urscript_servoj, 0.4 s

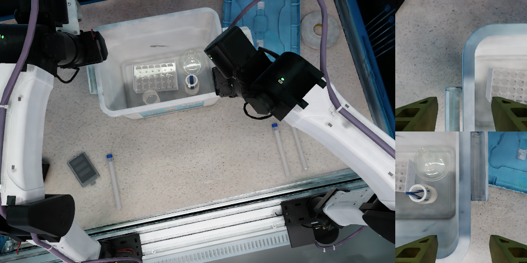R joints 34 101 95 -61 16 31, 368 -110 204, 46 0 -89, 0 -100 0, 41. L joints -13 122 125 -68 -4 -12, 492 207 207, 43 -1 -90, 0 -100 2, 44. Camera 172 13 761, 15 -3 -99, -20 -98 0
servoj([0.6000, 1.7662, 1.6608, -1.0583, 0.2733, 0.5449]) # right
rq_move(141) # right
servoj([-0.2223, 2.1240, 2.1788, -1.1919, -0.0744, -0.2124]) # left
rq_move(135) # left

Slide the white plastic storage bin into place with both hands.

rq_move(139) # right
servoj([-0.2325, 2.1718, 2.2238, -1.1519, -0.0917, -0.2168]) # left
rq_move(133) # left
